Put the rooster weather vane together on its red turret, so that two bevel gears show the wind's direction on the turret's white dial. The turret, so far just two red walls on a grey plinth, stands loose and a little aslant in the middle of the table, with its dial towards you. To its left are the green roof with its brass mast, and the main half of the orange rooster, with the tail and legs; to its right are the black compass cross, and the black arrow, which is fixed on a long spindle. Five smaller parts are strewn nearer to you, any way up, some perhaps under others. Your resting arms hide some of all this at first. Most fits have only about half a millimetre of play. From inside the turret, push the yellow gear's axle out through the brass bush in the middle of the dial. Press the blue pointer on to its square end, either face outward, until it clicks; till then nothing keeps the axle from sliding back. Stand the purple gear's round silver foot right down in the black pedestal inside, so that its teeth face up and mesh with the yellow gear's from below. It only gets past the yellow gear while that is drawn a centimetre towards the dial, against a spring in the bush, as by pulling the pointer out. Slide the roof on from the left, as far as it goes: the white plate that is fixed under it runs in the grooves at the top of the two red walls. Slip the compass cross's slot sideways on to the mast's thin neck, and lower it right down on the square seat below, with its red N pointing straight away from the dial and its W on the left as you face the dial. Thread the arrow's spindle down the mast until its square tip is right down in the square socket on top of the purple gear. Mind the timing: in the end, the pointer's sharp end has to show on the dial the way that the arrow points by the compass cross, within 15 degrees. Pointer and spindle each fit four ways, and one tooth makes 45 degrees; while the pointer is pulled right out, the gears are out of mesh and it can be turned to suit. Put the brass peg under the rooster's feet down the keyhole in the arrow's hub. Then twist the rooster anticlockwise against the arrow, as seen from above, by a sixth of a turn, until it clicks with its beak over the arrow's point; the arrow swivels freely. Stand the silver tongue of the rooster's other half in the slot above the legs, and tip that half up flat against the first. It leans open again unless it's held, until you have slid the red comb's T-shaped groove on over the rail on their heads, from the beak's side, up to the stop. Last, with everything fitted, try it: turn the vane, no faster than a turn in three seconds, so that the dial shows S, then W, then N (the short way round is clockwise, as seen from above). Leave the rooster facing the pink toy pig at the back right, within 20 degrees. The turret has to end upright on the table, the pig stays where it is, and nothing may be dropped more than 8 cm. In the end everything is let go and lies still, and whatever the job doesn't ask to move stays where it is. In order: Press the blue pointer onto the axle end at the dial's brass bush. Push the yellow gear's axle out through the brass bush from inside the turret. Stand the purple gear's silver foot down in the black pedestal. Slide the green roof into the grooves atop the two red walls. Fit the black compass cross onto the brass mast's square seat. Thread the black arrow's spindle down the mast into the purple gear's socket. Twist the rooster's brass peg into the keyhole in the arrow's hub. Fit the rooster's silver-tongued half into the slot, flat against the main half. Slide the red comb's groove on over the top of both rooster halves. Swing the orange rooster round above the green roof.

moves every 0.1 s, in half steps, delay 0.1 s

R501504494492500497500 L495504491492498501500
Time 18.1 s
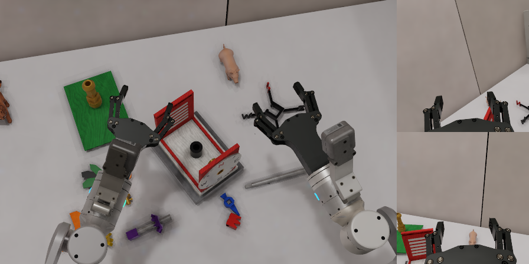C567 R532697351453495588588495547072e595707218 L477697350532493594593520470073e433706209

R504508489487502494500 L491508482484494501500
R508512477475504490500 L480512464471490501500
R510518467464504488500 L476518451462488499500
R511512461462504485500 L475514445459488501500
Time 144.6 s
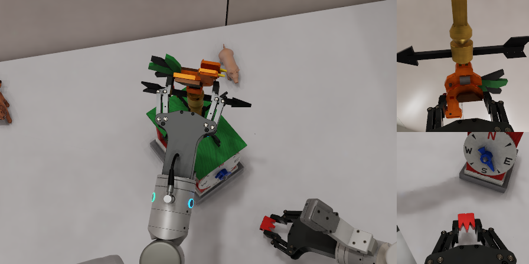C567 R535747305422551536541497591025e633662244 L497673344516478596401501517061e416666248

R466418506517472505490
R428396516525462508490
R413386519529456507490
R410378513534450502490
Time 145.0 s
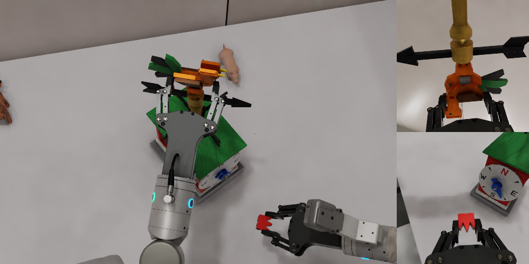C567 R524731305413545521516485598025e633658246 L497673344516478596401501517061e416666248

R418376506539446499490e477502539
R433378500542444493490e475498540
R445386499543446487490
R465396500542448481490
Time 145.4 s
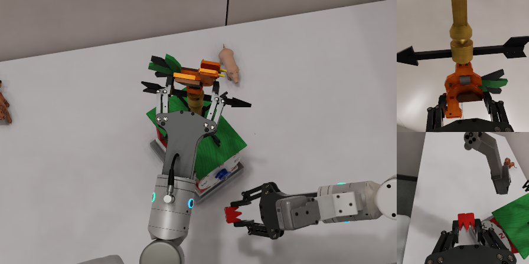C567 R511709303415552495469459586025e628656255 L497673344516478596401501517061e416666248

R480404499543450477490
R500412510546456471490
R512416514546458468490
R526416523547462462490
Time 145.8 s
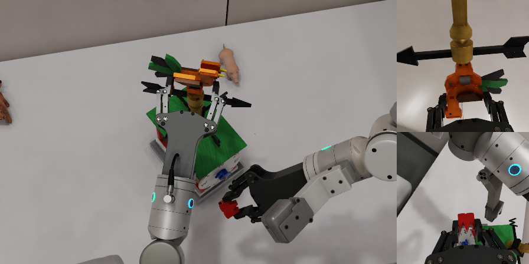C567 R513697303431571488438450560025e623649263 L497673344516478596401501517061e416666248

R538418529550468460490
R552408540550474458490
R563404544549478454490
R569394549549484454490e492352490
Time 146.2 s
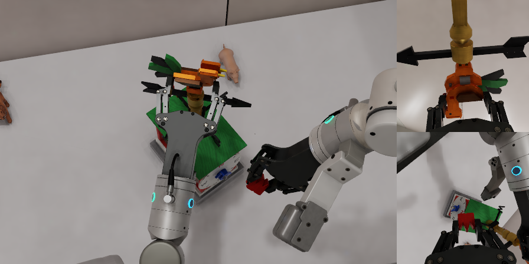C567 R527680311464593507411463528025e619630266 L497673344516478596401501517061e416666248

R577390550549488452490
R585380549547496453490
R582376541542502459490
R571386533539502464490
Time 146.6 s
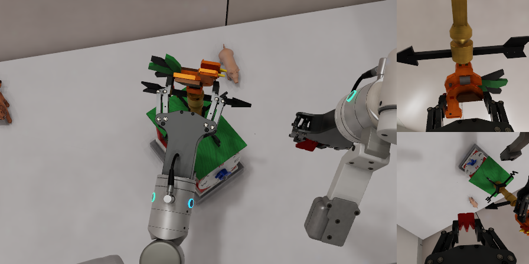C567 R541662319490595531403484519025e616607260 L497673344516478596401501517061e416666248

R562398529534502467490
R532432528525502474490e465426455
R504456533520502481490
R463494538512500490490
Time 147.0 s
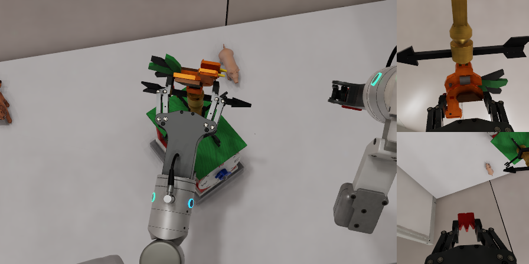C567 R549648326509587548402499520025e609591253 L497673344516478596401501517061e416666248

R430522540505500497490
R405546544e396470539
R393554552e379478542
R406550550
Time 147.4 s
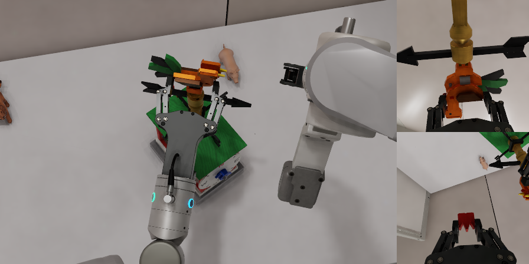C567 R530657337510586550402500520025e590587261 L497673344516478596401501517061e416666248

R411550543
R432534529
R454520516
R477506506e476496500
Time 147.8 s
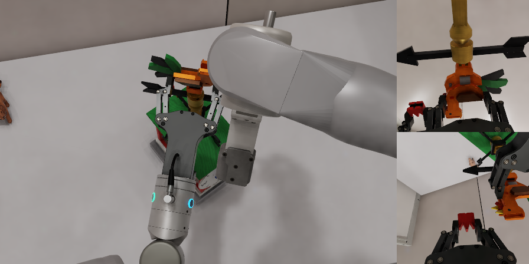C567 R519664343511586549402500521025e577589266 L497673344516478596401501517061e416666248

R488500498e489492494
R496492499
R494494499
R494494497
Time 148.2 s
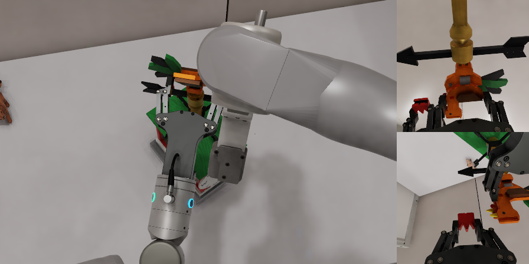C567 R518664343511586549402500520025e575588266 L497673344516478596401501517061e416666248

R494496497
R496496497
R496498497
hold
hold
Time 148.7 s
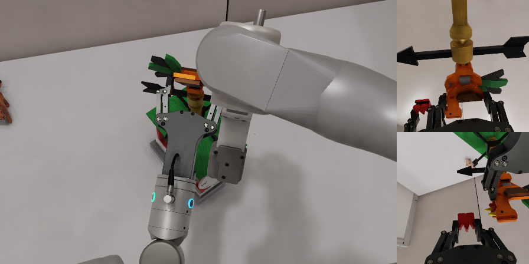C567 R518664343510586550402500520025e575588266 L497673344516478596401501517061e416666248

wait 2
L500504500
L500508498498502500490
L500512500
L500514500496500501490
L502516502494500501490
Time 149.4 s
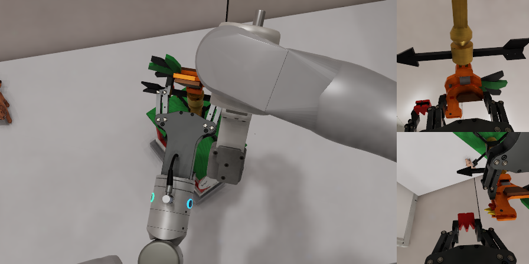C567 R518664343510586549402500520025e575588266 L496674345516480597401502517061e416666248

L504514501494500501490
L504516503491500503490
L504520503489500504490e497508493
L502520500491502503490e497510491
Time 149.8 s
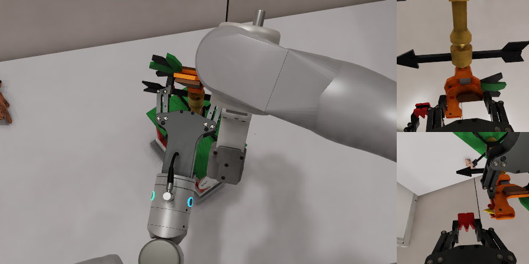C567 R518664343510586549402500520025e575588266 L497674345517483597401501517061e415666248

L500520498
L500520498
L500520498
L500520498
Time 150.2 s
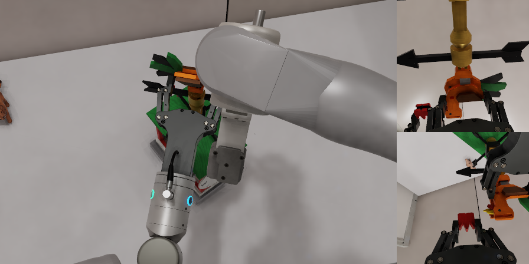C567 R518664343510586549402500520025e575588266 L497674345517483597402502518061e415667247

L500520498
L500520498
L500520498
L500520498
L500520498
L500520498
L500520498
L500520498
L500514498498500502490
L500510498
L501504496500500500490
L501498496502500500490
L503494496504500501490
L503490496504500499490
L502494498
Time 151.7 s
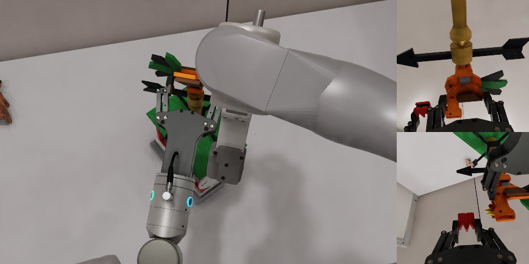C567 R518664343510586549402500520025e575588266 L497673345517481597402501517061e415667247

hold
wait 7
L500506498502502500490
L500510498
L496514501
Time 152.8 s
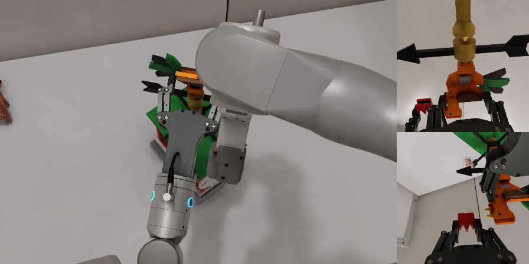C567 R518664343510586549402500520025e575588266 L497673344518479596402502519061e415667247

L496510501500502502490
L498508502
L495508503
L498506502
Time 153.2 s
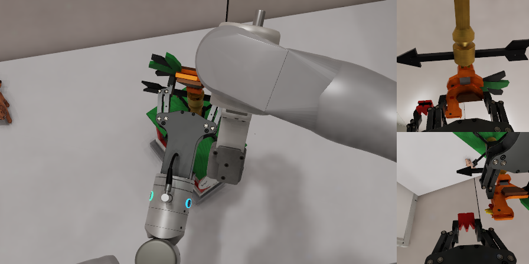C567 R518664343510586549402500520025e575588266 L497674345519479596402501520061e415667247

L500506500
L500506498
L498506498498498500490
L498506498
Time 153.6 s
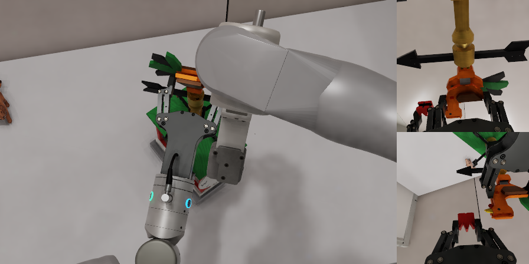C567 R518664343510586549402500520025e575588266 L497674344518480596402501519061e415667247

L498504498
L498504500
L498504502
L499506504496500501490
L499510504
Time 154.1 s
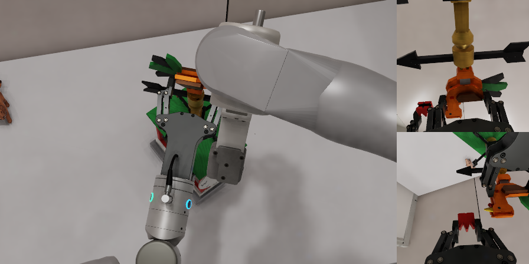C567 R518664343510586549402500520025e575588266 L497675345518481596402502519061e415667247

L500508502493500503490
L499512504489500502490
L500504502
hold
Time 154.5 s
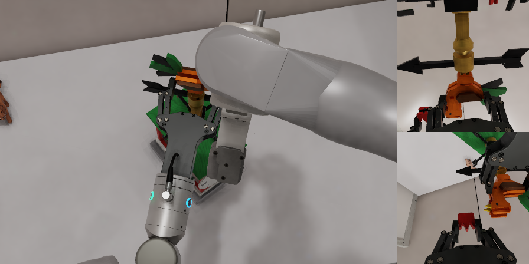C567 R518664343510586549402500520025e575588266 L497677345519486597402502519061e415667247

hold
hold
L500500502495500503490
L499500504491500505490
L499500504489500502490
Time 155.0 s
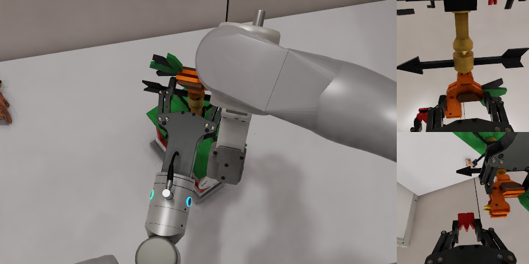C567 R518664343510586549402500520025e575588266 L497677345519490598402501519061e414665247

L501500504487500502490
L501500504487500504490
L501500504489502504490
L501500504489502504490
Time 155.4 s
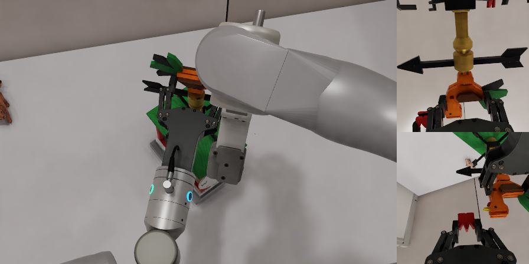C567 R518664343510586549402500520025e575588266 L498677346520498598402501520061e413663247

L499500504487500504490
L500500502491500503490
hold
hold
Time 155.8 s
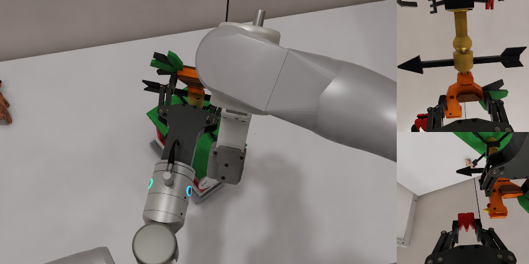C567 R518664343510586549402500520025e575588266 L498677347520503598402501520061e413661247

hold
R504498501496502501490
R506498503491504503490
R493498507494504501490
R478502508
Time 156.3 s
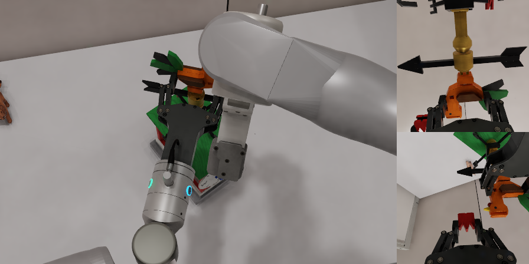C567 R518663343511588546402500522025e574589267 L498677347520503598402500520061e413661247

R468502507
R470502507
R483502503
R496504501
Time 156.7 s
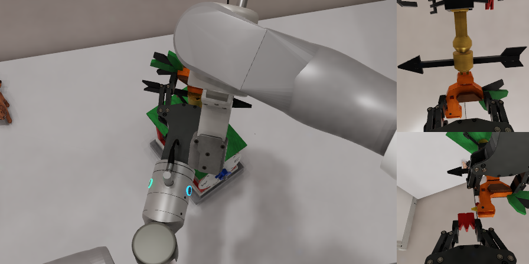C567 R512663344510588546402500521025e569590268 L498677347520503598402500520061e413661247

hold
Re495494495
R498502502
R495498507502500500490e496502501
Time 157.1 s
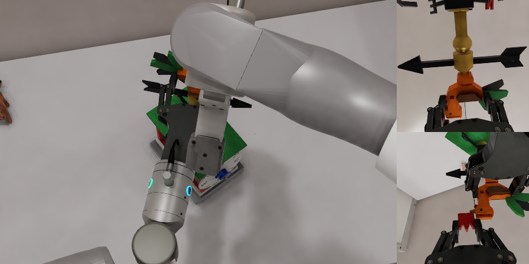C567 R512663345511588546402500522025e568590268 L498677347520503598402500520061e413661247

R489500504
R487502502
R487502502
R487502502
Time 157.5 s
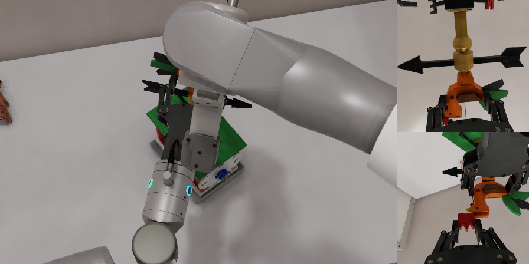C567 R510663345511588546402500522025e567591268 L498677347520504598402500520061e413661247

R490502500
R496502501
R498502500
hold
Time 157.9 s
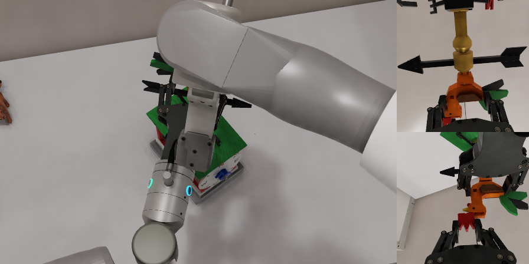C567 R509663346510588546402500522025e565591269 L498677347520504598402500520061e413661247

hold
R492500501
R486500502
R483500503
R483500503
R483500503502498500490
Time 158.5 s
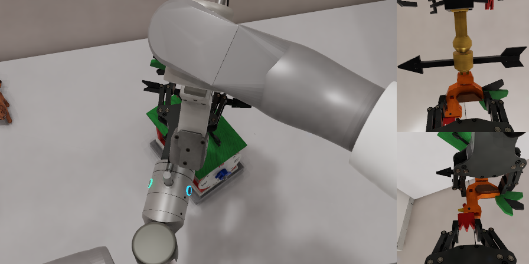C567 R506663346511588546402500522025e563592269 L498677347520504598402500520061e413661247

R485500503
R489500502
R494500501
R496500501
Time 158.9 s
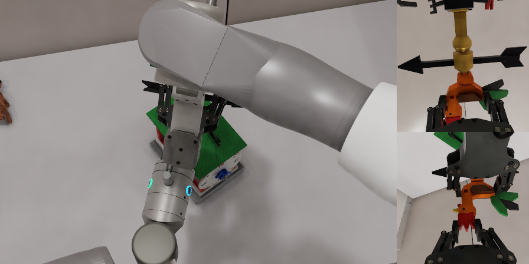C567 R505663347511588547402500521025e562593269 L498677347520504598402500520061e413661247

R496500501
R496500499
R496500499
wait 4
R498500500500500500514 L500500500500500500514
R500498500500500500512 L500500498500500500512
R504498499500500500509 L502498498500500500509
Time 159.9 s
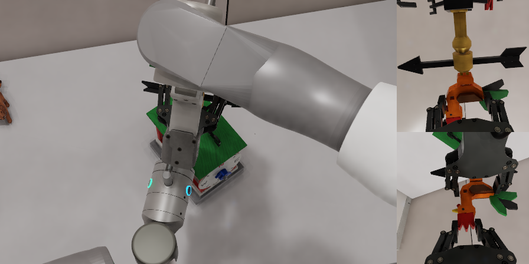C567 R504663346509588547402499520036e562593269 L498677347520504598402500520071e413661247

R510498502 L500494502
R510500502 L498494502
R510500502 L498494502
R510500502 L498496502
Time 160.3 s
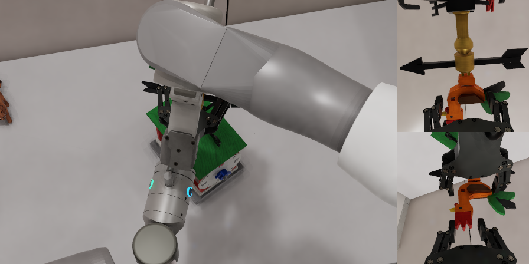C567 R504663346509588547402499520036e562592269 L498677347520504598402500520072e413661247

R508500501
R506500501
R504500501
hold
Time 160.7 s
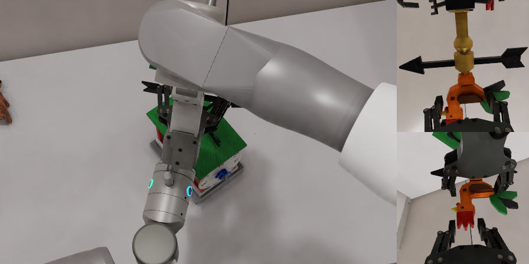C567 R505663346510588547402500521036e562592269 L498677347520504598402500520072e412661247

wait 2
R501486494 L498500489
R500474488 L494498477
R503452480503494509500 L491502450500504500500
R509436473505490515500 L486506430
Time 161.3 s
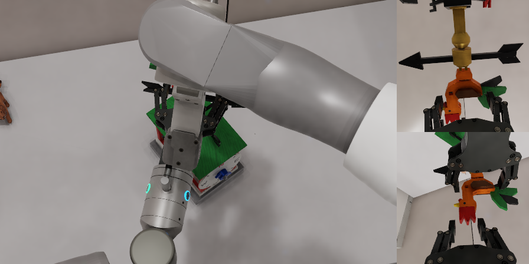C567 R506659344508588548402498520036e565590267 L496675342520503598402500520072e409661243

R491442482503490519500 L472526416498516500500
R463460489496488522500 L463540410498528500500
R436496495489484527464e499506506 L449552420496526501500
R421518500487484530464e492522521 L456550429498526502500
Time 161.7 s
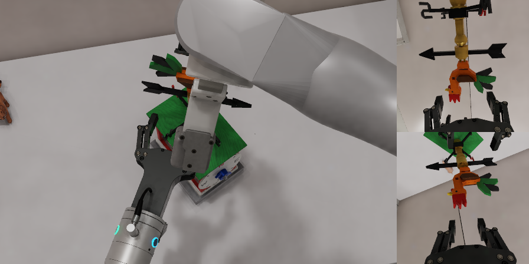C567 R499650341489588546402482511023e571588266 L490680325536502593407500536072e398658229

R429554502485486526477 L468538452498518502500
R433576500486488524500 L477528470496510501500
R456578507492492513500 L493512483
R469568515495496505500 L497508493
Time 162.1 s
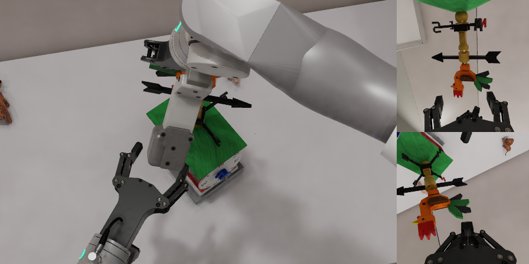C567 R486664343472588537405468505000e569595272 L485685318544503590410500544072e393655218

R479554515 L503504496
R486542512e492534521 L503504496
R493522507e500522514 L503504496
R494508499 L503504496
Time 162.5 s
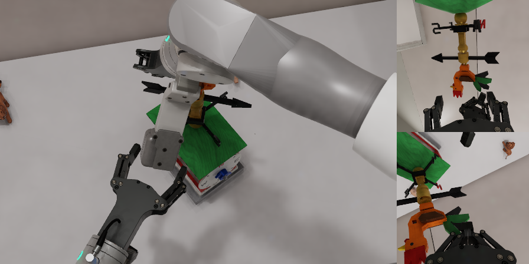C567 R484670345472589536405468505000e567600275 L485686318545503589411500545072e392655218

L502504498
hold
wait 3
R496502510
R497502520
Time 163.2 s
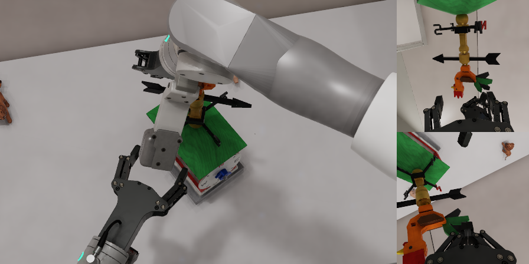C567 R483670346471589536406467504000e566601276 L485686318545504589411500545072e392655218

R499502528
R504502533
R509504532
R511504530e500524512
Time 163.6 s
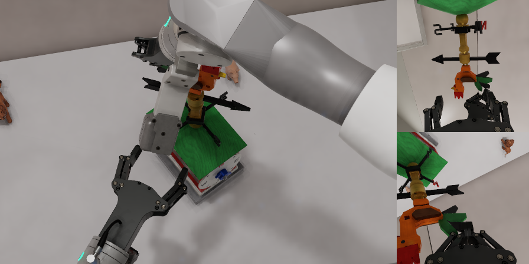C567 R484670352471589536406467504000e564604277 L485686318545504589411500545072e392655218

R510502524e504522511
R507502517
R511500516
R515502519
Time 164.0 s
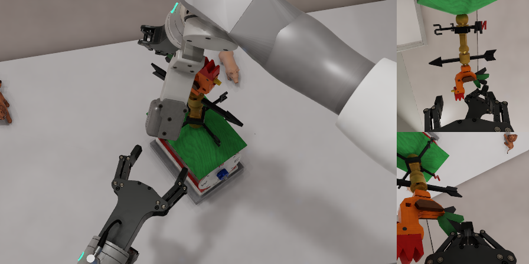C567 R485670356471589536406467504000e564607279 L485686318545504589411500545072e392655218

R521502522
R524502523
R527500521
R526500517e521510508
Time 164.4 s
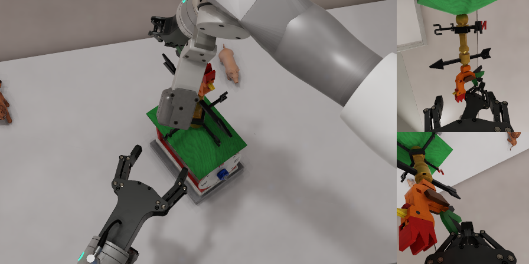C567 R490670359471589536406467504000e565608279 L485686318545504589411500545072e392655218

R526500513e525510506
R525502508
R535502506
R546502504
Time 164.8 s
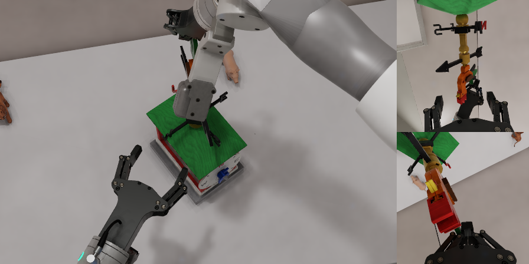C567 R495671362471589536406467505000e570609280 L485686318545504589411500545072e392655218

R549500496
R546500492
R539500485
R538500482
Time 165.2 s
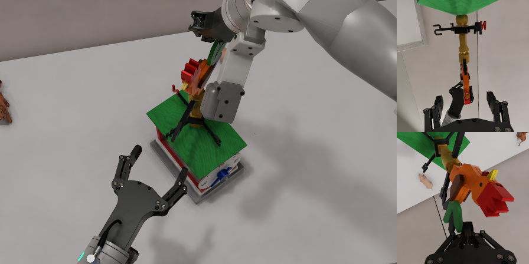C567 R504671360471589536406467505000e578608279 L485686318545504589411500545072e392655218

R530498477
R529498473
R524498468
R520498465
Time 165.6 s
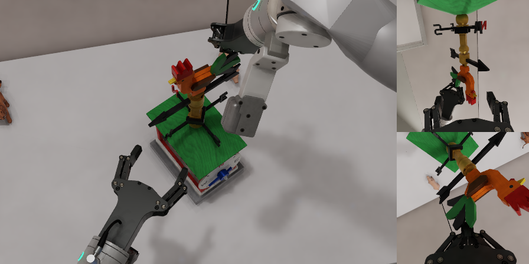C567 R510671354471589536406467505000e587605276 L485686318545504589411500545072e392655218

R513498462
R511498459e539498487
R505498460e532500489
R496498463
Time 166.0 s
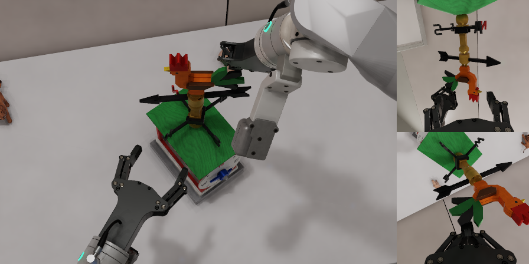C567 R512671347471589536406467505000e593604274 L485686318545504589411500545072e392655218

R490498466
R489498468
R484498467
R481498468
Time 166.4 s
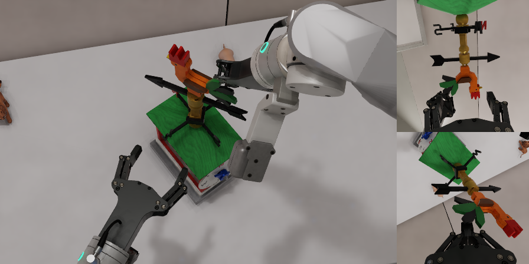C567 R509671339471589536406467505000e594603273 L485686318545504589411500545072e392655218

R473498469
R468498472
R465498478
R463498481
